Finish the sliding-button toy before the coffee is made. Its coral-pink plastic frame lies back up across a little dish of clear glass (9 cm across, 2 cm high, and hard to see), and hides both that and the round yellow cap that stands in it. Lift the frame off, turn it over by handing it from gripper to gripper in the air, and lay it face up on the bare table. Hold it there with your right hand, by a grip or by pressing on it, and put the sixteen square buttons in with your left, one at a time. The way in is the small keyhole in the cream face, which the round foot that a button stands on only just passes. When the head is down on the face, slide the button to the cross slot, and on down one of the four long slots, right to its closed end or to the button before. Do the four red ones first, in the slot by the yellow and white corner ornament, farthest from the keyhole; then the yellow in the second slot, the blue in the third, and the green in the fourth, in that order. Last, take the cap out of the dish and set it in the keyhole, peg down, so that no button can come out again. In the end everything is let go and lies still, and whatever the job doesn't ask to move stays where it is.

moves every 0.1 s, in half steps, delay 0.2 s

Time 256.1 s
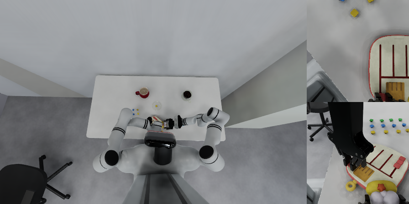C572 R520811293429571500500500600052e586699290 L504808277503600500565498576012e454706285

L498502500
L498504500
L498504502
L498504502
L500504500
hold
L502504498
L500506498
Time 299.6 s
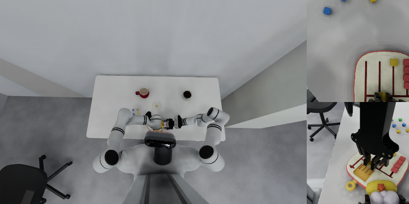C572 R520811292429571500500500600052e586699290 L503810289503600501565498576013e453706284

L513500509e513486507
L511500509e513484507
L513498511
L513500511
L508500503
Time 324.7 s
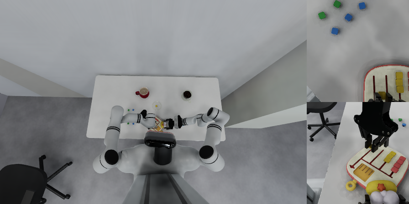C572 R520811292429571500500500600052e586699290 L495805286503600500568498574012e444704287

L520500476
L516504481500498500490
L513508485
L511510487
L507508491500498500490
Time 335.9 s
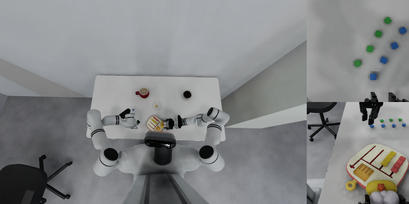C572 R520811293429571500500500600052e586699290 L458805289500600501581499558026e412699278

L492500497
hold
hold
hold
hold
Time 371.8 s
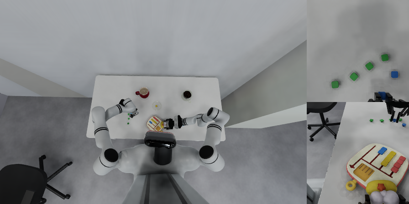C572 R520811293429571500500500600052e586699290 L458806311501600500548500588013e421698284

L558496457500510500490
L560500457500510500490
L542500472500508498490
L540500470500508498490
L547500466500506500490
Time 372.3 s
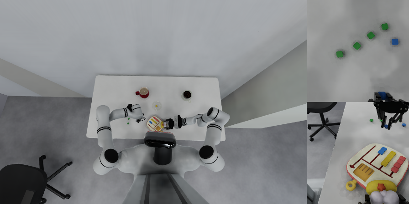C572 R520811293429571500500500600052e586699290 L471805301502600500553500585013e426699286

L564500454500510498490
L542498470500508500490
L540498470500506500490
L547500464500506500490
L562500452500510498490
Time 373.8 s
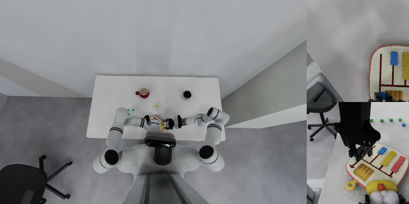C572 R520811293429571500500500600052e586699290 L500806279503600499563499578013e449707285

L511506493
L511506493502502500490
L511506493
L510506495e512494503
L506504497e508492503
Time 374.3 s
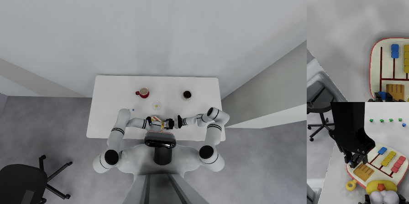C572 R520811293429571500500500600052e586699290 L503808277503600500564498577013e452708284

hold
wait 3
L500502500
L500504500
L500504500
L500504500
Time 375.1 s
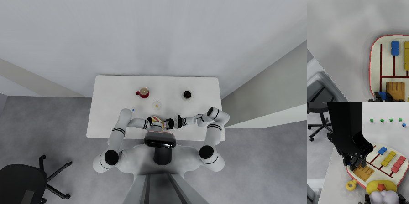C572 R520811293429571500500500600052e586699290 L504808277503600500564498577013e454708284

L500504500
L500504500
L500504500
L500508500
L500510500
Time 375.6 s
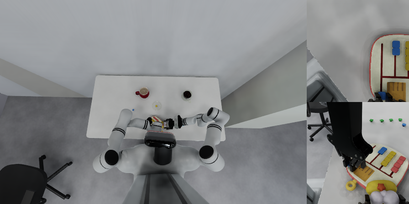C572 R520811293429571500500500600052e586699290 L504809277503600500564498577013e454708283

L502506500
hold
hold
hold
L496500504
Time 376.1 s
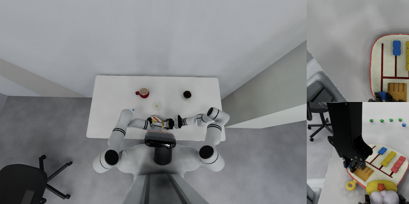C572 R520811292429571500500500600052e586699290 L504810277503600500564498577012e454708283

L491496509
L483498516
L479500518
L483500514
L487500509
L489500509
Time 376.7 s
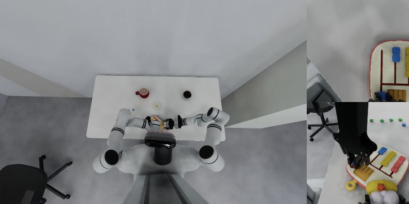C572 R520811292429571500500500600052e586699290 L501810279503600500564498577012e451708284

L487500511
L487500511
L487500511
L491498507
L494498505
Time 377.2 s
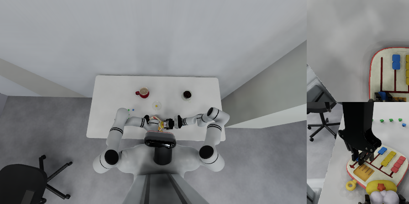C572 R520811292429571500500500600052e586699290 L498810282503600500564498577012e449707285

hold
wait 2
L505500506
L511500509
L515500513
L515500511
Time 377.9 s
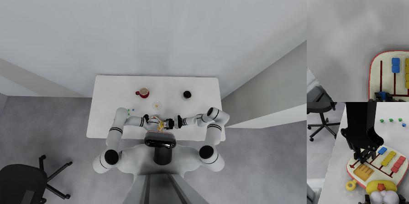C572 R520811292429571500500500600052e586699290 L498810283503600500564498577012e448707285

L513500509
L513498509
L513498509
L513500509
L508500505
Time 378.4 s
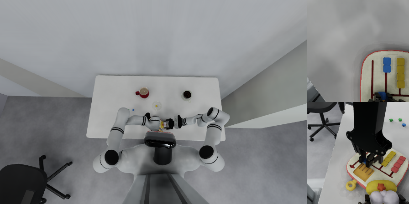C572 R520811292429571500500500600052e586699290 L501810286503600500564498577012e451706285

L506500501
hold
hold
hold
L498500502
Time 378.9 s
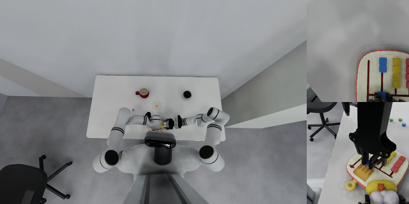C572 R520811292429571500500500600052e586699290 L502810287503600500564498577012e451706285

L491500507
L481500518
L472500525
L468500527
L468500525
L477500518
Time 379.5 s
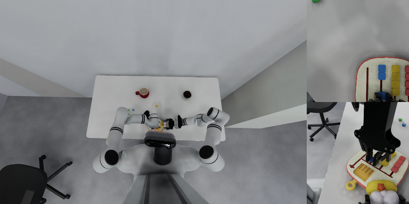C572 R520811292429571500500500600052e586699290 L497810291503600500565498576013e448705286

L485502511
L492502505
L494500505
L496500502500500500514
L496500502500500500509
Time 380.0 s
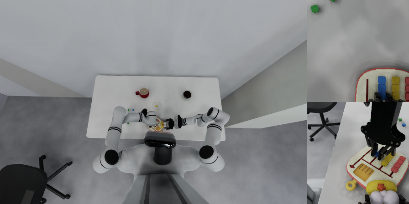C572 R520811292429571500500500600052e586699290 L495810293503600500565498576013e446705286

L496500502500500500506
L496498502
L491476507
L485452509500498502500
L465466531502492502506
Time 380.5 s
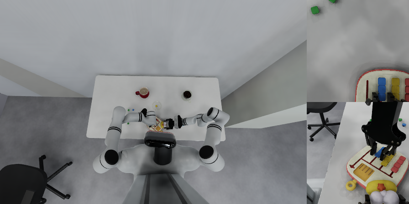C572 R520811292429571500500500600052e586699290 L494808293504600499565498576021e444704287

L448490545500490502506
L436500548500488502500
L459500534500490500500
L459502532500490502500
L453502538500490500500
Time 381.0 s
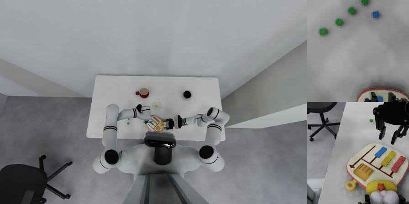C572 R520811292429571500500500600052e586699290 L483804302502600500559499581026e436700288

L438502548500488502500
L457502534500490502500
L459502532500490500500
L455502538500490500500
L442502543502488502500
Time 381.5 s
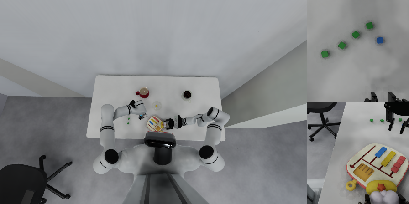C572 R520811292429571500500500600052e586699290 L473805310502600499554499584026e430698287

L461502532500490500500
L466502525500492500500
L474500522500494500500
L475500518
L481500516500496502500
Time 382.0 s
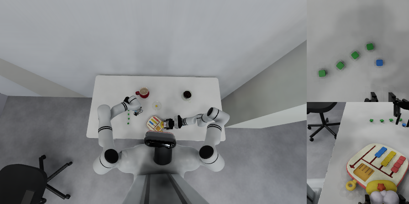C572 R520811292429571500500500600052e586699290 L462805318501600500547500588026e427698287

L485500511500494500500
L489500509
L489500509
L487500511500496502500
L489500511
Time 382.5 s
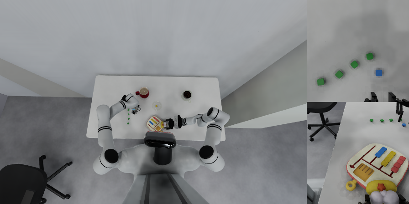C572 R520811292429571500500500600052e586699290 L458806321500600500545500589026e426698286

L495500506
hold
hold
hold
hold
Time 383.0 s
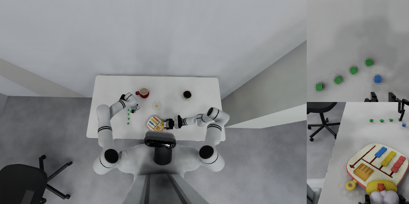C572 R520811292429571500500500600052e586699290 L456806322500600500543500590026e427698286

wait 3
L488510505
L479518510
L482514506
L490516503
L492518505
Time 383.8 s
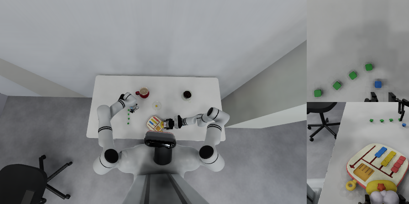C572 R520811292429571500500500600052e586699290 L453808324499600500544500590026e427699286

L490518503
L494516503500502498500
L494514503
L498514500
L500514500
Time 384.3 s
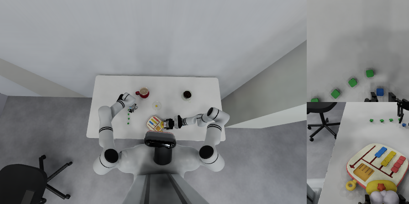C572 R520811292429571500500500600052e586699290 L451812325500600500545500589026e428701285

L502516498
L500510498
L500504498
hold
hold
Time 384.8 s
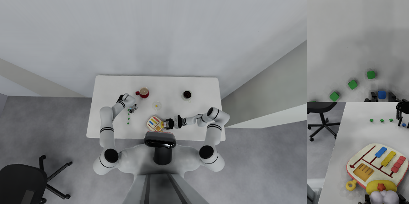C572 R520811292429571500500500600052e586699290 L451814325500600500545500589026e429703285

hold
L498500500500500500481
L500500502500500500481
L500500502500500500489
hold
hold
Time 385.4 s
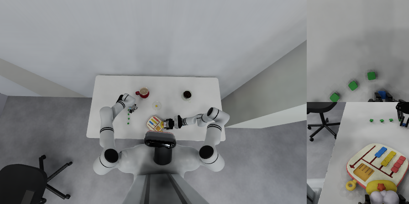C572 R520811292429571500500500600052e586699290 L451814325500600500545500590012e429703285

hold
L504476498
L504452498
L515454485502502502490
L531468467502504502490
L539480458500510500490
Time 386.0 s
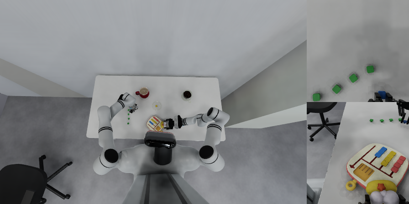C572 R520811292429571500500500600052e586699290 L454808323501600500544499590012e427700285

L537490461500508502490
L541496458500508502490
L550500451500510500490
L552500449500510500490
L552500449500510500490
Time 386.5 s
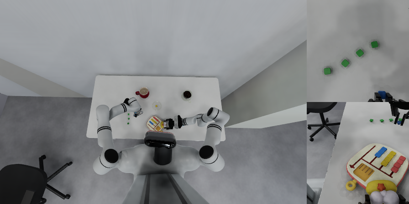C572 R520811292429571500500500600052e586699290 L466805311501600500549499587012e427698286

L552500451500508500490
L552502451500508500490
L554502449500510500490
L554500449500510498490
L554500449500510498490
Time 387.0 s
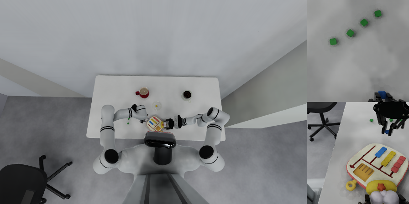C572 R520811292429571500500500600052e586699290 L480805299501600500555499584012e433700287

L552500449500510500490
L554500449500510500490
L552502451500508500490
L544502456500508500490
L537500463500508500490
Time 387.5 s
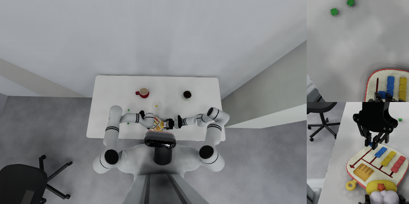C572 R520811292429571500500500600052e586699290 L494805287503600500560498580012e443703287

L529500469
L522500478
L515506485500504500490
L511510489
L509510491
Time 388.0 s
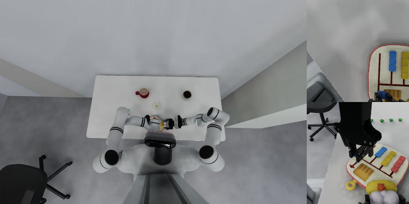C572 R520811292429571500500500600052e586699290 L501805280503600500563498578013e450706285

L509508491
L507508493502502500490
L509508493
L509508493
L506506495
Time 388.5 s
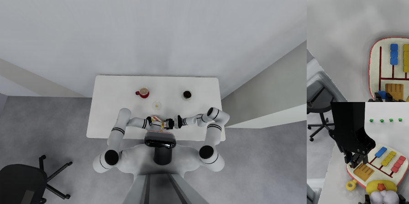C572 R520811292429571500500500600052e586699290 L503807277503600500564498577013e453707284

L500504498
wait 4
L500502500
L500504500
L500504498
L500504500
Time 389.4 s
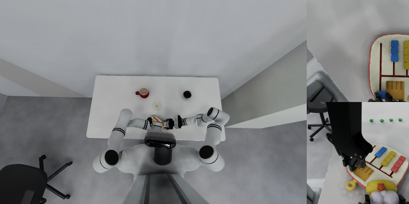C572 R520811292429571500500500600052e586699290 L504808277503600500564498577013e454708283

L500504500
L500504500
L500504498
L500506500
L500508500
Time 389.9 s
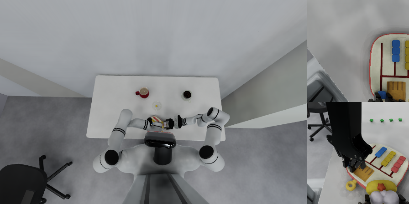C572 R520811292429571500500500600052e586699290 L504809276503600500564498577013e454708283

L500506500
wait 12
L494500503
L489498509
L481498514
L479498518
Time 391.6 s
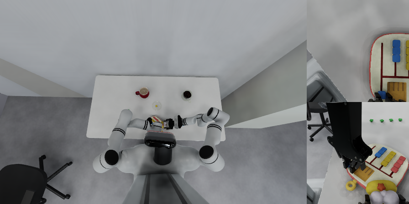C572 R520811292429571500500500600052e586699290 L504810277504600500564498576012e453709283

L487500511
L489500509
L489500509
L485500511
L487500511
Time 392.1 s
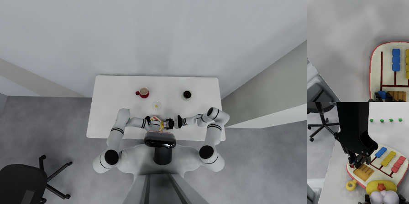C572 R520811292429571500500500600052e586699290 L500810280503600500564498577012e450708284

L487498511
L491498507
L496500502
hold
hold
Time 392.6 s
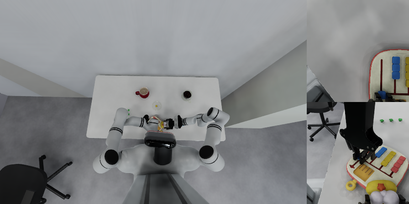C572 R520811292429571500500500600052e586699290 L498810282503600501564498577013e448707285

hold
L504500504
L509500509
L515498513
L515498511
L513498509
L513498509
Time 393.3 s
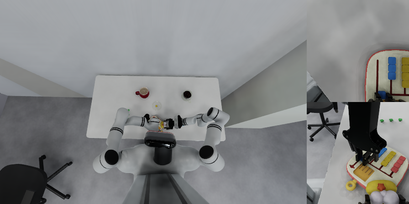C572 R520811292429571500500500600052e586699290 L500810284503600501564498577013e450707285

L513498511
L513500511
L509500507
L506498501
hold
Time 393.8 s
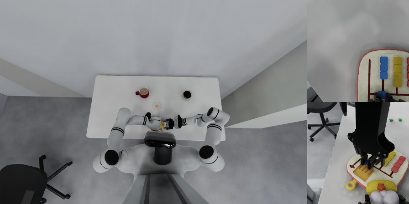C572 R520811292429571500500500600052e586699290 L502810287503600501564498577013e452706285

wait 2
L496500502
L491500507
L481500518
L472500527
L476500522
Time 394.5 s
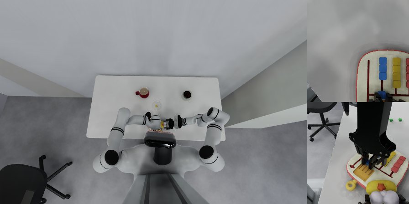C572 R520811292429571500500500600052e586699290 L501810288503600500565498576013e451706285

L483500514
L492500505
L496500502
L496500502500502502514
L496500502500502502509
